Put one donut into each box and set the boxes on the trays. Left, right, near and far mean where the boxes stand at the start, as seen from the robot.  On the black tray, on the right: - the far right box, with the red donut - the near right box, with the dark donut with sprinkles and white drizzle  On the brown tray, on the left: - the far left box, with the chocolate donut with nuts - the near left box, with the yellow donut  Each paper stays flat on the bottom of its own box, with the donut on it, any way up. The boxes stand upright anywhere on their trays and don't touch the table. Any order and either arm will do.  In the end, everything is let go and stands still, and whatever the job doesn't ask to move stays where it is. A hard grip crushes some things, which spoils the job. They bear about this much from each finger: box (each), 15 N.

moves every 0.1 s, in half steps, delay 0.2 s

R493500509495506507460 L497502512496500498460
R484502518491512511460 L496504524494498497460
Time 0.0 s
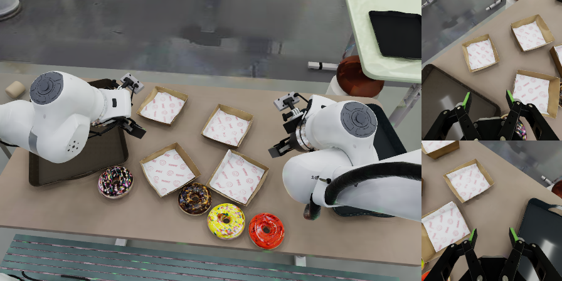C553 R556682385485586549586487549082e591569261 L446677399524586546577512437083e386568282

R471502531482522522460 L495508551481498492460
R465504535475534533460 L494510567471496487460
R464502540470538539462 L492510587456494480460
R463500538468540541472 L493510593450494477468
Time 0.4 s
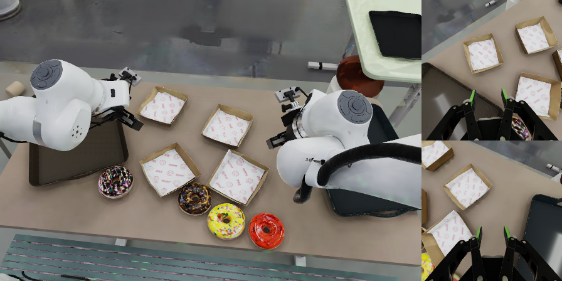C553 R552683389481588543593503536054e590569267 L444678406526589538579503438058e387569289

R465502535468538539482 L493510593447494475477
R465500534470538539493 L493508591447494475486
R469502531473536535500 L493508589449494475495
R471504529477530530500 L491508595452494477500
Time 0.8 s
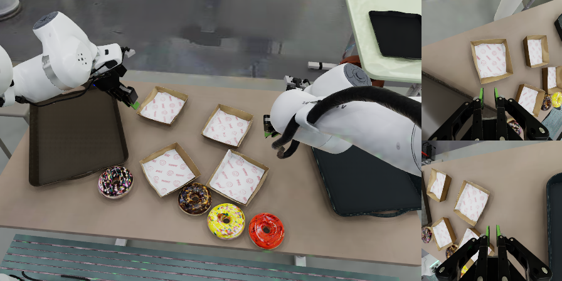C553 R545683396465589530593536501021e587571277 L441681424540591506580468449024e396575312

R472508527480524526500 L496514579464496483500
R472508527482522524500 L504514562475498488500
R478512522487516515500 L513512533487498493500
R479514516493510509500 L514514517494500497500
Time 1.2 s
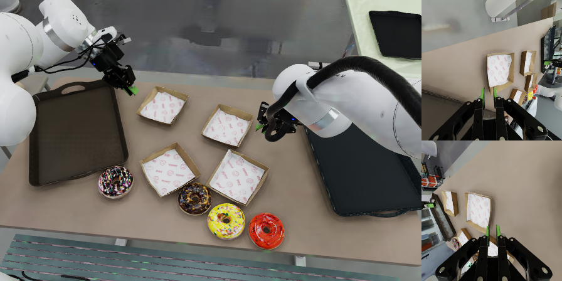C553 R539685402452584524580553473021e585573285 L439685441553583481576444467021e401592338

R487508507498504504500 L510508503
R494500503 L506500501
R500496502
hold
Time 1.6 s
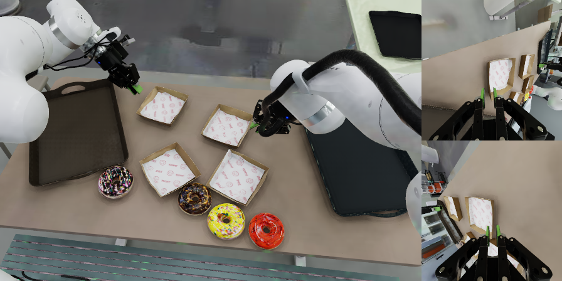C553 R536687404449583523575556466021e583574290 L441687444555581477575441470021e401598344

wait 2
R488516503500504502500 L514514499500504500500
R480534506500508500500 L526532496500510500500
R473550511 L533546493500508500500
R469548515 L531548491
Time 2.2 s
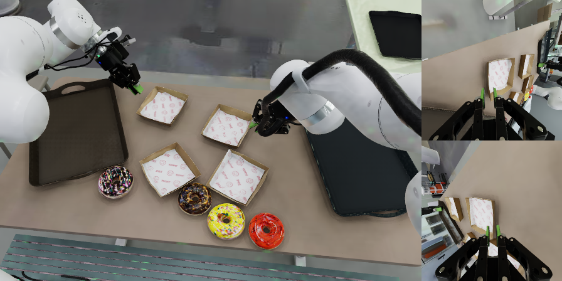C553 R535689404448582524574557465021e583575291 L442689443555580476574440468021e402599344

R477532516 L521532492
R487524511 L515524492
R490512505500500502486 L508512497500500500486
R492508505500500502486 L506510497500500500486
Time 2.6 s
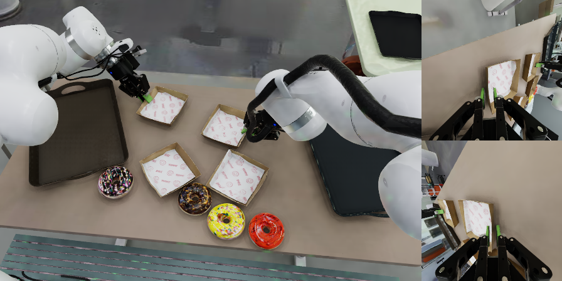C553 R530697407449583525574556464021e579578297 L448697441554580475573440467021e404601346

R496506504500500500488 L504506500502500500488
R498504502 L502504500
R498488500 L502490500
R500476500 L500476500
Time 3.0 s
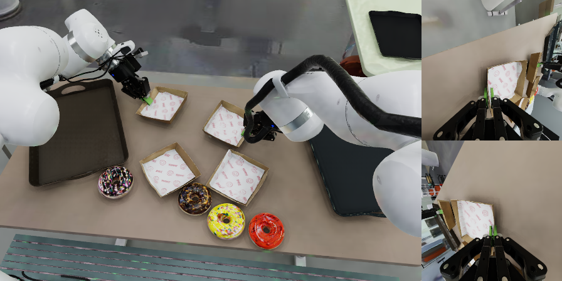C553 R529699407449582525574557464007e578579298 L449699441554580475573440467007e404601345

R500446500495500490500 L500448500503500508500
R502430496490500483500 L496432498506500518500
R500438496492500483500 L500438498508500517500
R502460498495500488500 L500462496505500512500
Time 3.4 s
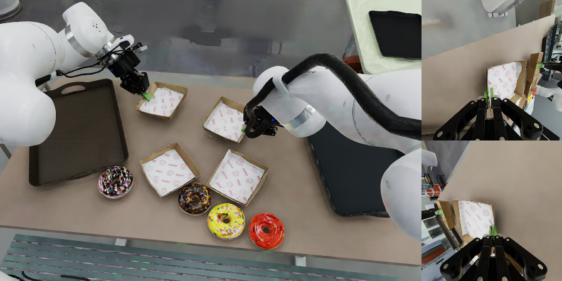C553 R529691407452585523576553463007e579577295 L449691441552582477575443466007e404599344

R506490501497500494500 L496494498
R500496500
R500500498
hold
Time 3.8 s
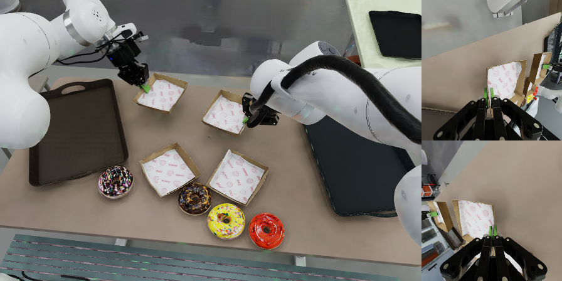C553 R529684407458588521579547461007e581575291 L449684441546586479579450464007e405594339

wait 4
R520500500500498500500 L486500497500498500500
R538500498 L471500495500496500500
R580500496498490500500 L441500488500488500500
R606498496498484502500 L420500484500480500500
R628498498498480502500 L402500479500472498500
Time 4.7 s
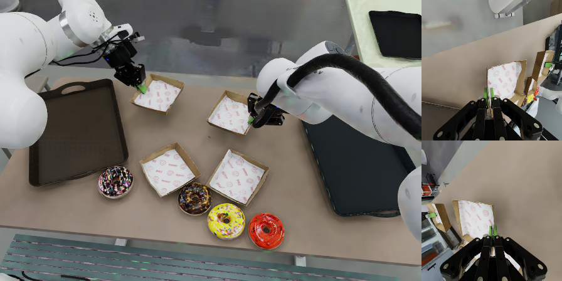C553 R537684407458589519581546464007e583575291 L443684440546587481581450468007e403591337

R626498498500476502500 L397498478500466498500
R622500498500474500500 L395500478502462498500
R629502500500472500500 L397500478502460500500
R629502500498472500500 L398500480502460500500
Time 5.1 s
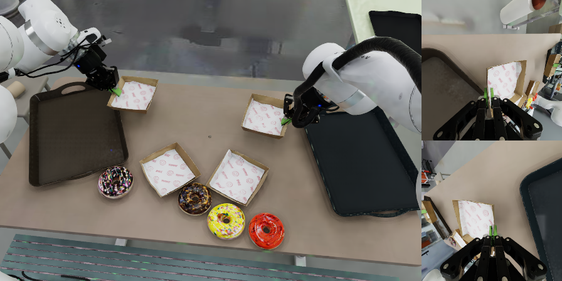C553 R562684406455588513585547476007e588575291 L423684437549587491586450486007e397584330

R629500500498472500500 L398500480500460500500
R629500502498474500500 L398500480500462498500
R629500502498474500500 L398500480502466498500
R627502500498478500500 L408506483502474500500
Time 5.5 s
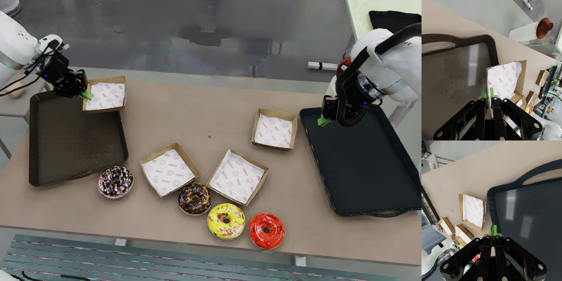C553 R590684405453588504588547494007e594577297 L400684432549587507586451513007e390578321

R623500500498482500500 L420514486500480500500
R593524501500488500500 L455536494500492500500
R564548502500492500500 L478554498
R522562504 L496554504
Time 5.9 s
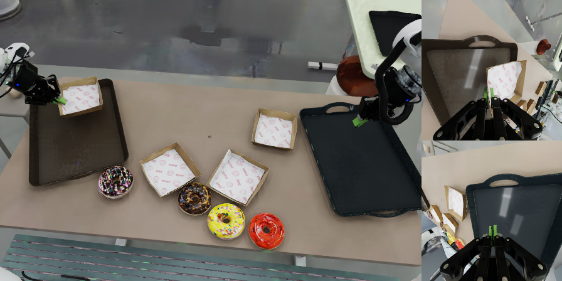C553 R619685405453588496588547507007e600583307 L379687428547587516582450528007e385576318

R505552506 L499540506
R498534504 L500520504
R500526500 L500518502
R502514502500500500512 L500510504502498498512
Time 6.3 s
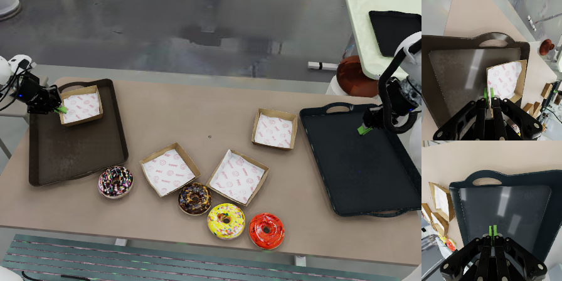C553 R622695405453588495588547508007e602587312 L379696428547587515582451528007e386578322

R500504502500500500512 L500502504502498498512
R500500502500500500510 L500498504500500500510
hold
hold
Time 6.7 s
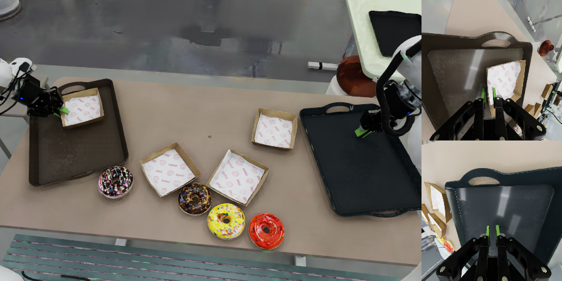C553 R622697405453588495588547509018e602587312 L379697428547587516582450528019e386579323

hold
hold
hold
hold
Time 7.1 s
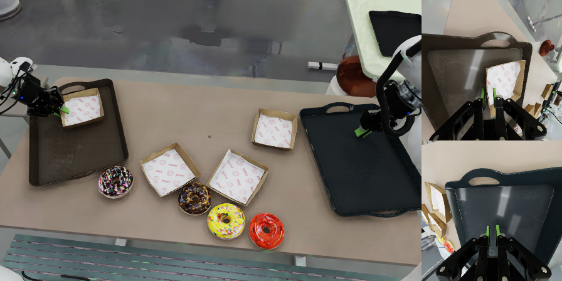C553 R622697405453588496588547508019e602587312 L379697429547587516582450528019e386579323

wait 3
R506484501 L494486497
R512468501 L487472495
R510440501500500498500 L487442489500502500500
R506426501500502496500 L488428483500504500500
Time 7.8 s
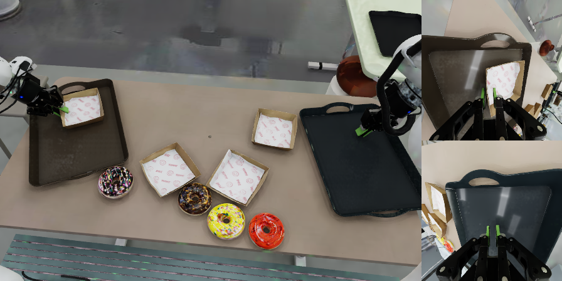C553 R622696406453588495588547508019e602587312 L378696429547587516582450528019e386578322

R460448504497504488500 L527446471500514498500
R420478506496506480500 L565474462500524498500
R380504510497508466500 L604500458500536500500
R374502508498512460500 L614500455500546500500
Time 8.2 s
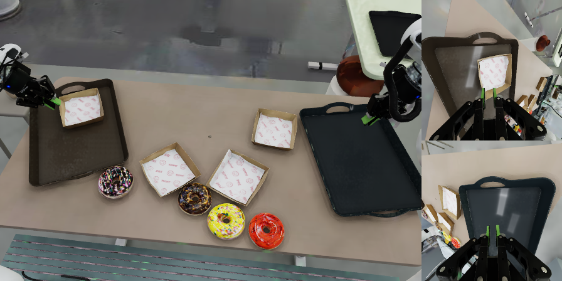C553 R619684407458591495591542506019e600583307 L381684424549586512583449522019e384575314

R374500504498516454500 L616498449498554498500
R376504506497516450500 L612498451500556498500
R376504508495516448500 L614498453500560498500
R378500508495516448500 L614500453498562498500
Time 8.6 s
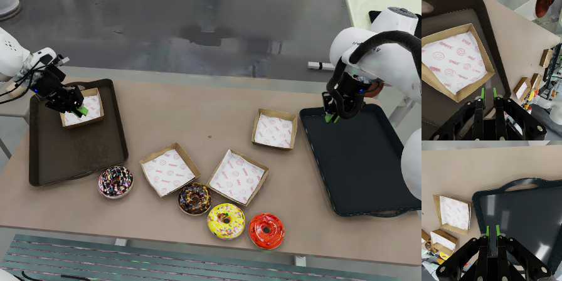C553 R591684409487599495599512496019e588579301 L405684414551586493585448490019e387574312

R383498513495516448500 L612502457498560498500
R377498514495516450500 L612500457500558498500
R375498514496516454500 L614500455500554498500
R375496514496514456500 L614498455498550498500
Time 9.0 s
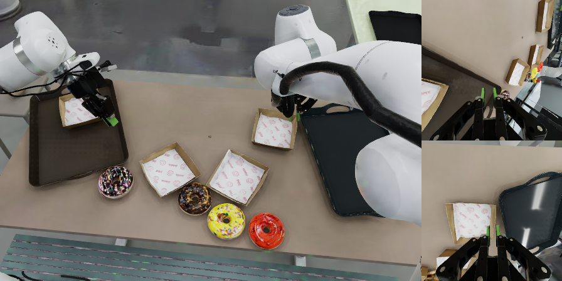C553 R564684410525597492595474485019e574585305 L431684404544585470571447453019e393575315

R393496512495512466500 L597504463498538498500
R405498511496508474500 L581508466500528500500
R447508511499504488500 L548514475502516500500
R472516505499502494500 L530516481500508500500
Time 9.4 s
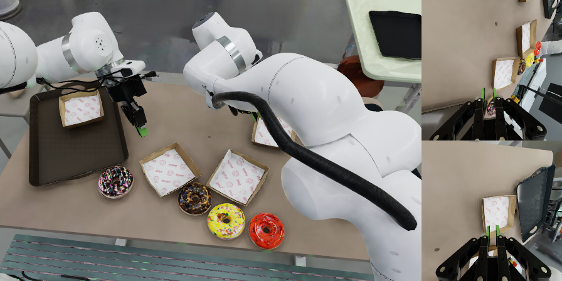C553 R539685412550585486582448478019e555602316 L454684394532584456550445433019e401578318

R494510499 L509512493
L504504498
R496496498
hold
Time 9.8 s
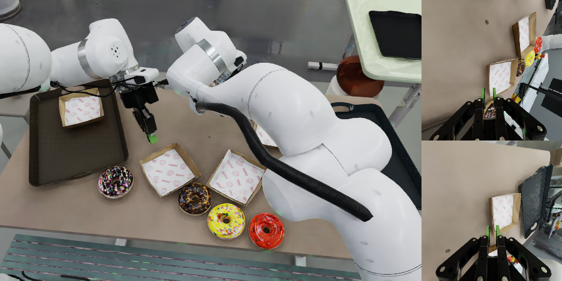C553 R534687413554583484579444477019e550612321 L459687391529584454547445430019e403579319

hold
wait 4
R509518493500496500500 L505518491
R517534488500492500500 L510536483
R527546487 L516550476
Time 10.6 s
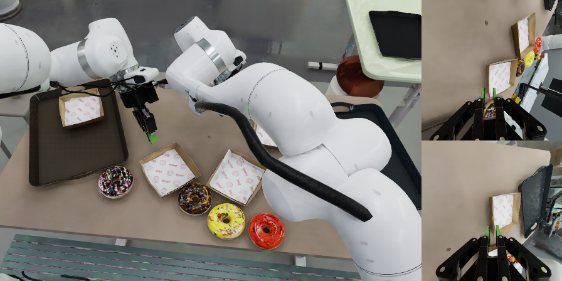C553 R533687413554583484580444477019e550611320 L459687390530584454546445430019e403579319

R529544491 L518548476
R524534496 L512534483
R518524498 L509522489
R510510497502500500488 L506512495500498500488
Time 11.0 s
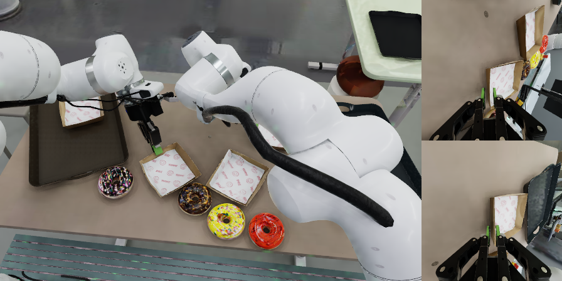C553 R538696411554583486580444480019e552607318 L462696386530584454546445430019e405579319

R508508497502500500488 L504510496500498500488
R504506500500500500490 L502506498500500500490
R502504502
R500488502 L499490506
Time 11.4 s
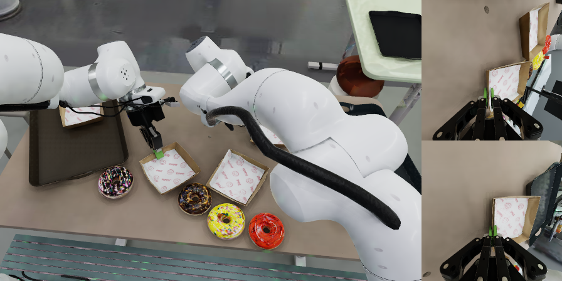C553 R540699410554583486580444479006e552606318 L463699384530584454547445431008e405579319

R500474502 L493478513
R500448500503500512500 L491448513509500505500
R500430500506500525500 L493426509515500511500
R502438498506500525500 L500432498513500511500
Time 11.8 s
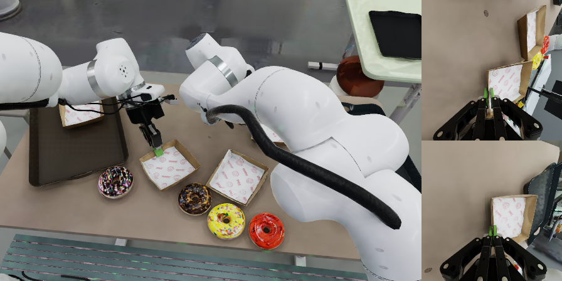C553 R540695410553584486581445479006e553604317 L463696386530584456547446430007e404579318

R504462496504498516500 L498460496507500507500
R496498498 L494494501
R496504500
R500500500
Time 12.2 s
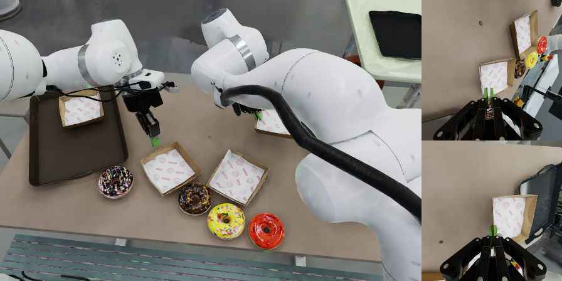C553 R540684410541591489588458478006e560594312 L462684386526589462550454426007e401575311

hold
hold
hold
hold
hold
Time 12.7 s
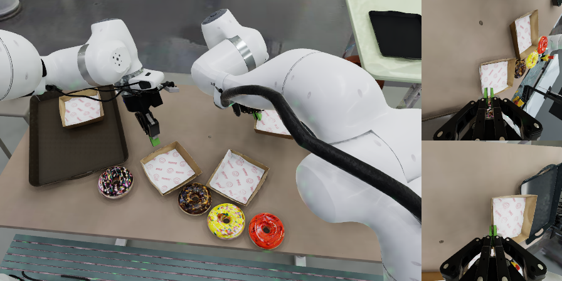C553 R540684410540591489588458478006e560594312 L462684386525589462550455426007e400575311

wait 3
R520500496 L497500490500492500514
R538500494500498500500 L496500480500482498514
R577500489500490500500 L495500464502462496512
R603500484502484500500 L492500459501448494500
R622502476502478500500 L490502455501440492500
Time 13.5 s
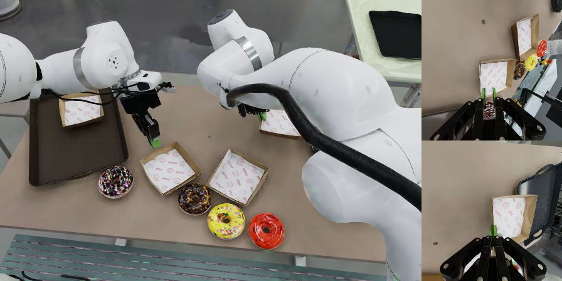C553 R546684410540591490589458479006e563591310 L462684384529589465558455432020e398573307

R626502476500476500500 L492502457499436492500
R626502478500476500500 L494502458499436494500
R625502480502474502500 L494500460501436494500
R620502478502478502500 L494500460501434494500
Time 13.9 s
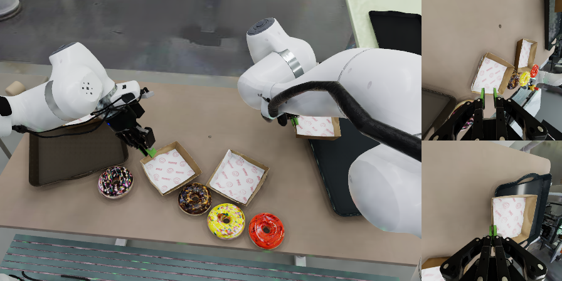C553 R575684405542591497591458496006e575580299 L459683375547587485582451470021e387569289

R618502479500482500500 L492504461501434494500
R587526488500488498500 L494502462499440494500
R556550493 L495502464499442494500
R520560496 L493502467499450494500
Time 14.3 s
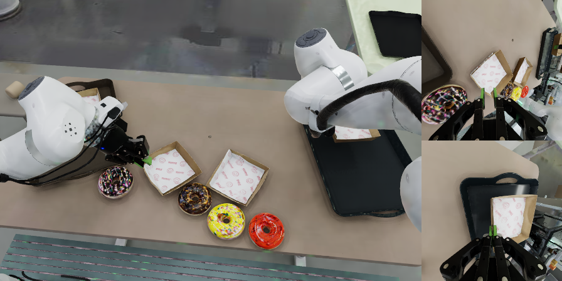C553 R599685401541591503591458508006e584575293 L457683367552585509584447511021e379569273

R508550503 L493504467502456496500
R501532506 L495506468500462496500
R502524504 L497508470502466498500
R504510504500500500512 L502514478500476498500
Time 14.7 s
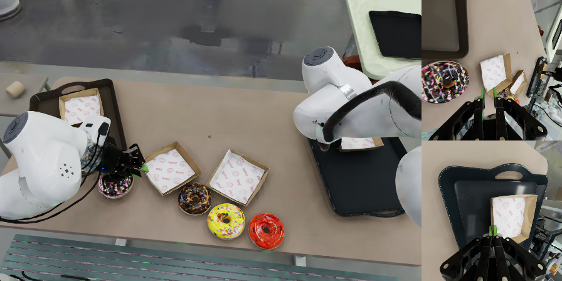C553 R601695400542591504591458508006e584576295 L456684362549583525575445537021e375571263

R504502502500500500512 L505518487500486498500
R502500502500500500511 L506512497500494498500
L502506500e512498503
Le507502491
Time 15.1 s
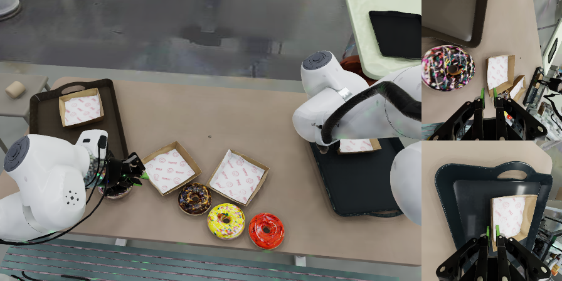C553 R601697400541591504591458508018e583577296 L456686358546583532568444548021e375572261

hold
hold
hold
hold
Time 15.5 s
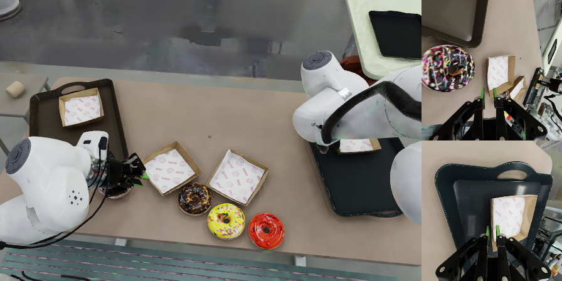C553 R601697400541591504591458508019e583577296 L456687358546583533567443548021e376572261

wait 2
R494484501 L507516505500502500500
R490468499 L513534513500506500500
R471440493496496504500 L522548520
R455426488495492509500 L528544523
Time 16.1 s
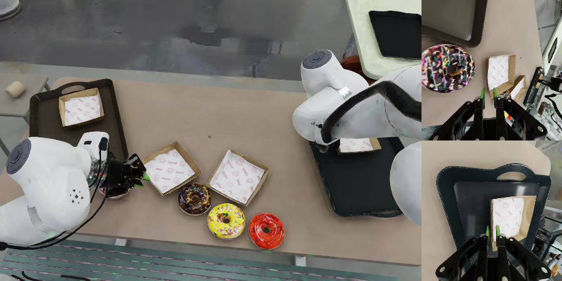C553 R601696401542591504590458508019e584577295 L457689358547582532568443547021e377571265

R420446480486480521500 L524530518
R397478472477466532500 L515520513
R387500471472460543500 L507512507500500500486
R391498474470456547500 L506510503500500500486
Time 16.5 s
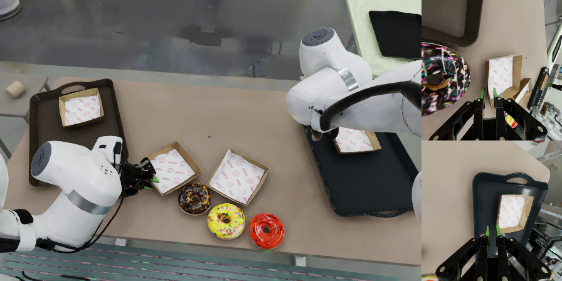C553 R588684398531595502593470523019e585574289 L462697362547583531569444546021e387568282

R393496476469454549500 L504506504500498500488
R395500478471454549500 L502504504
R391498476470454547500 L497490506
R389496473468454547500 L493478513
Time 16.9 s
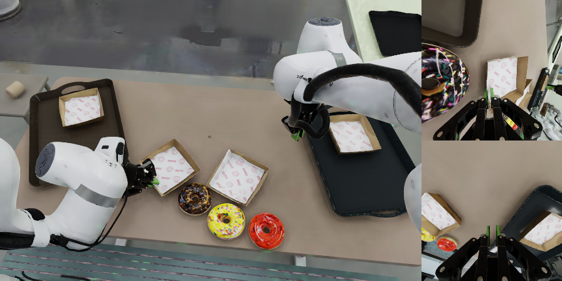C553 R564684392499599485582510556019e583575292 L462698363547583532568444546007e390568283

R395498476474462539500 L493448509495502507500
R408504481481472532500 L494430501487502515500
R440510480490484517500 L493430495486500519500e478514372
R464514483493492509500 L485436493488498521500e494518374
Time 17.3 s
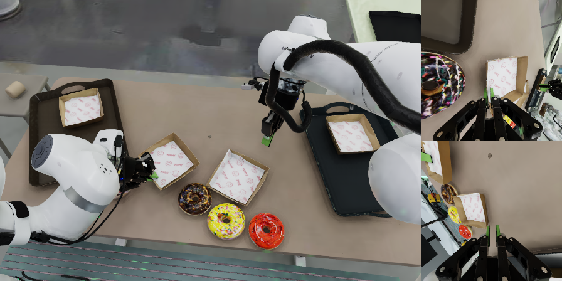C553 R539685386475588460550547573019e579581303 L463692365547583530569444546007e385569277

R487508491 L477464490492496523500e503516409
R496502496 L479488494495496515500e506510453
R502496500 L494504499
L500506502
